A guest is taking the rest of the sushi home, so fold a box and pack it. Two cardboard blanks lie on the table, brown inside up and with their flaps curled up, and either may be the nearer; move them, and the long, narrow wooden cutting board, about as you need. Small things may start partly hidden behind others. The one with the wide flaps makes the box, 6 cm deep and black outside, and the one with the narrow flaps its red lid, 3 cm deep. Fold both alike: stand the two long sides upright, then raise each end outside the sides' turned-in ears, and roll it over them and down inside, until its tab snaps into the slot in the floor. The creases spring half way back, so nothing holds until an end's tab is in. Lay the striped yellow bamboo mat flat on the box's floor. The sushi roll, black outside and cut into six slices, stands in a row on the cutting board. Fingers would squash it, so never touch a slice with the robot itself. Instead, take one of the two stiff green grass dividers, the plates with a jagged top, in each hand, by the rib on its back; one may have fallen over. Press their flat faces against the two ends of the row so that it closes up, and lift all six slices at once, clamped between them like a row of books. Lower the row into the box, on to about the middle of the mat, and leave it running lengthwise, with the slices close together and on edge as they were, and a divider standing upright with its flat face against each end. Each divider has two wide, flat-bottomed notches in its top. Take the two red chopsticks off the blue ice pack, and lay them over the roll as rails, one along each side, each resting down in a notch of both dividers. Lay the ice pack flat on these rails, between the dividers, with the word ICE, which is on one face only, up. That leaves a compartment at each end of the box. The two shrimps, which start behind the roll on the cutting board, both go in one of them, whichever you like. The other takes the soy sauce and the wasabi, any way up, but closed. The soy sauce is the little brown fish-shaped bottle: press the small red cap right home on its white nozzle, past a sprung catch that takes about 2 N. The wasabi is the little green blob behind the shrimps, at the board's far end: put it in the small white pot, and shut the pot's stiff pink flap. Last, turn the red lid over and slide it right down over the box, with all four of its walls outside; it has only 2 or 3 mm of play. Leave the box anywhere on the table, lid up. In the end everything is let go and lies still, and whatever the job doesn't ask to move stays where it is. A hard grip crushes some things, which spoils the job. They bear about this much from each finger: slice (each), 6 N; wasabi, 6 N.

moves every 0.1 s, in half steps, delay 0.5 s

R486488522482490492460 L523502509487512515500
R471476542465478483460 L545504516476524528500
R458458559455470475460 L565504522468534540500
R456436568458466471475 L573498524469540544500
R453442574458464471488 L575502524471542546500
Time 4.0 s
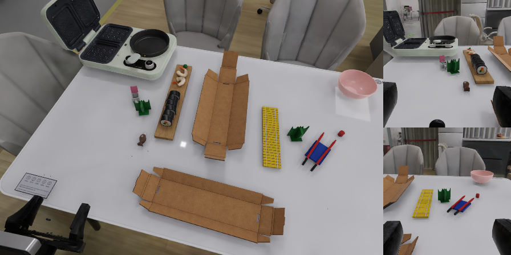C556 R577633257516505599599502484084 L433631288520509597597513478083

R454454578458462471500 L577508521472542547500
R451466583461460472500 L578514519474544547500
R449474583461458474500 L578518517476544547500
R444484587462456476500 L579524515477546544500
R443494585462456478500 L580530510477546542500
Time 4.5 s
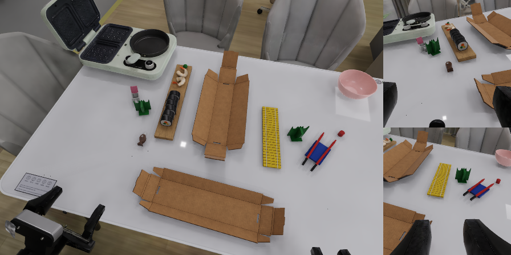C556 R571632265501534594599489503026 L443635291534533588586526457083

R439506582462454478500 L583536504477548542500
R434516579462452478500 L586540499478550540500
R433524573465452479500 L582544491478550540500
R431534567465450479500 L581548486478550540500
R433544558465450479500 L577550478480548537500
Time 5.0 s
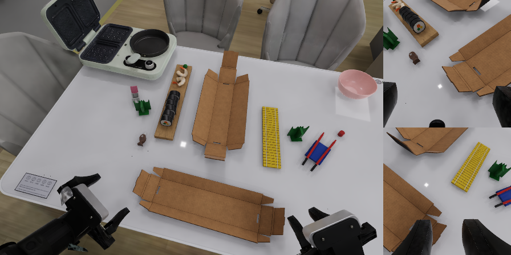C556 R562631282486565575590477537025 L457640293542562566556540427083

R433550550465448481500 L572552475482548537500
R439548537467452483500 L559546472485544532500
R442544526470454486500 L549540472486540530500
R452530515475460489500 L537530473487532524500
R459518509477464491500 L529522475488526521500
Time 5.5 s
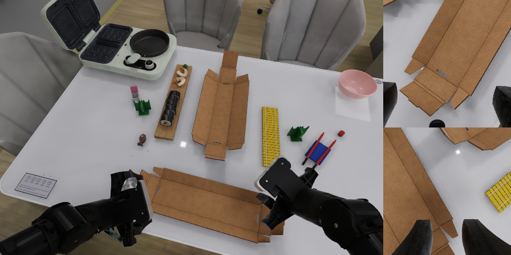C556 R549643300478587544569482570025 L473651293539583540514537408083

R466500504482472494500 L517510478491518514500
R471488498487476495500 L510500479494512510500
R480472494491482498500 L500492484495506505500
R488460492494486499500 L497486486
R493446489496490501500 L493484487
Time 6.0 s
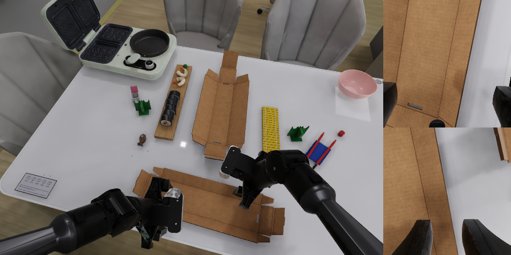C556 R538663310480597515544495590025 L484662290529593521480528406083

R497440488500492502500 L493482487
R497438486500494502500 L493482485
R497438486500494502500 L493484485
R497438486500494502500 L495484489
R497436486 L498486492
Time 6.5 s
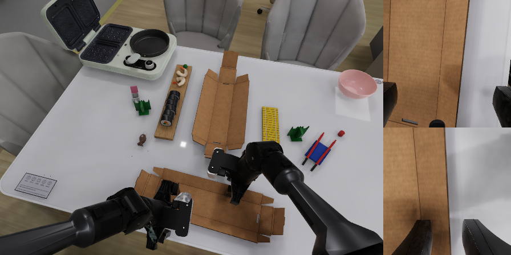C556 R533672313483598504534502594025 L487665290526595518473525407083

R499442488 L499490496
R502456489 L500496498
R500476492
R501492494
R499498496
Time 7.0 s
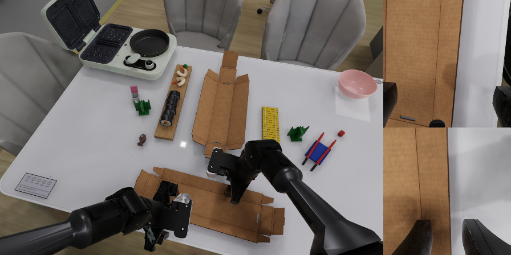C556 R533671313483599503532502595025 L486664288524596516472523407083

hold
hold
hold
R500514500495502503500
R500526500489502505500
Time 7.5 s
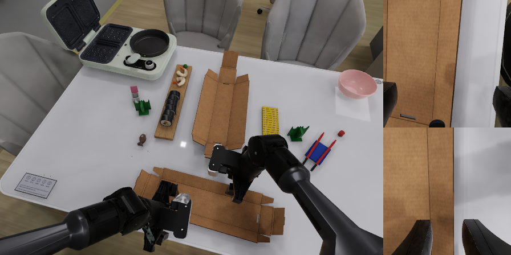C556 R533665312483598503530502595025 L486663288525596516472523407083

R502534500484500504500
R504536499484500504500
R506532499486502503500
R506524499490502502500
R503522497490502502500
R503522495490500502500
R503524493488500503500
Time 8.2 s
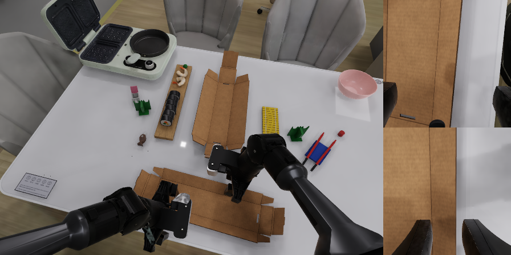C556 R532667312481598499530507595025 L486663288525596516472523407083

R505524493490500502500
R505518495492502502500
R505512495494502499500
R503510495
R503508495
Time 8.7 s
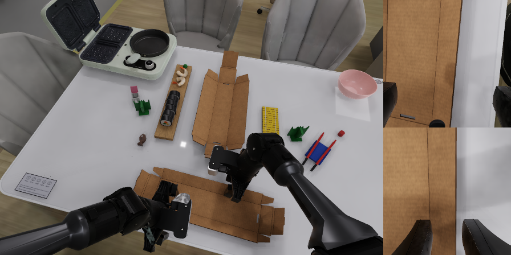C556 R532671312479598494530512595025 L486663288525596516472523407083

R503508495
R503508493
R503508495
R503506497
R503504497
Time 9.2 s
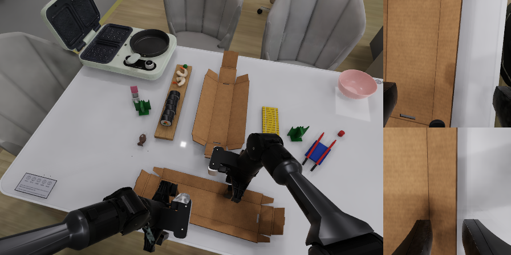C556 R532673312479597493529514595025 L486663288525596516472523407083

R502502500
R502500498
R500500498500500500495
R500502498500500500495
R500502498500500500493
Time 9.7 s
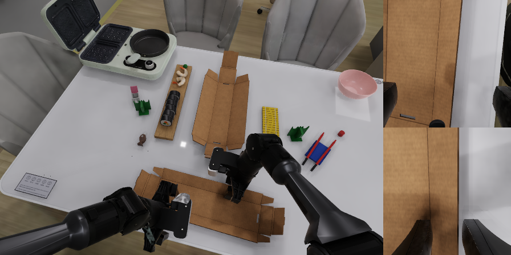C556 R532674311479597491530515594025 L486663288525596516472523407083

R500502498500500500493
R500500498500500500493
R500500498500500500493
R500502498500500500495
R500504500500498500493
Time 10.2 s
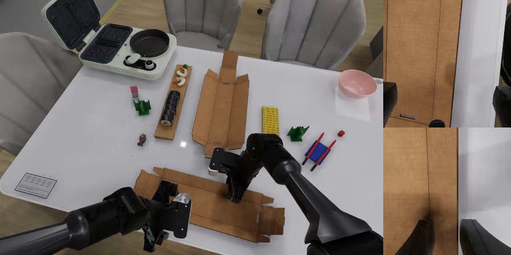C556 R532674311479597491530516594020 L486663288525596516472523407083

R500504500500498500495
R500504500500498500495
R500504500500498500507
hold
hold
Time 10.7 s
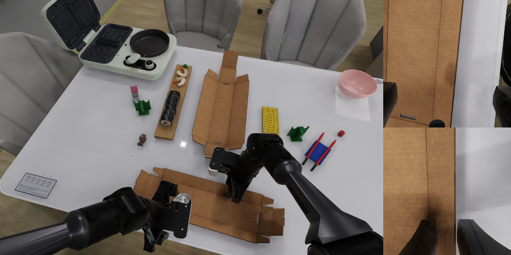C556 R532673311479597491531516594016 L486663288525596516472523407083

hold
R499502496514498497490
R498500490527498494490
R502502489527500492486
R502506489530498489489
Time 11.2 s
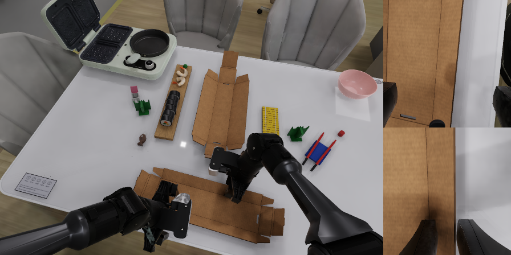C556 R532673311479597491531516594016 L486663288525596516472523407083

R502508489532498487489
R501510487528498487490
R502512491516498490491
R503514495505498493491
R503516495
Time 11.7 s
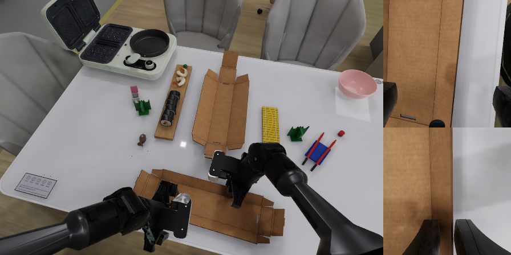C556 R532671310480598503531503595011 L486663288525596516472523407083

R503516495
R503516495
R503516495
R503514495
R503514495
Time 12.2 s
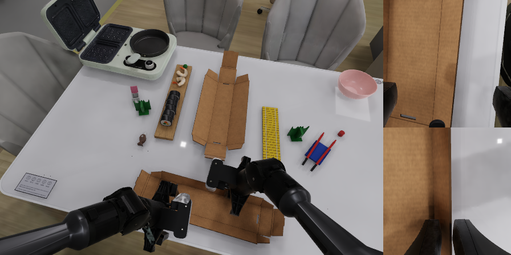C556 R532670309483597517531488594009 L486663288525596516472523407083

R503514497
R503514497
R503514495
R503514497
R503514497
